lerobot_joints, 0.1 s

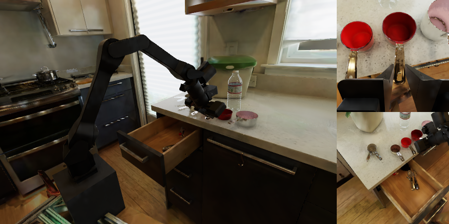R joints -15 121 85 -23 0 -3, 497 -139 39, 51 -15 -85, -23 -97 3, 17. Camera -79 -473 351, 64 66 -40, 69 -72 -7
{"j1.pos": -15.4, "j2.pos": 120.9, "j3.pos": 85.3, "j4.pos": -22.6, "j5.pos": 0.4, "j6.pos": -3.1, "grip.pos": 19}

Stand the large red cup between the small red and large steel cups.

{"j1.pos": -15.4, "j2.pos": 121.1, "j3.pos": 85.0, "j4.pos": -22.1, "j5.pos": 0.5, "j6.pos": -3.0, "grip.pos": 42}
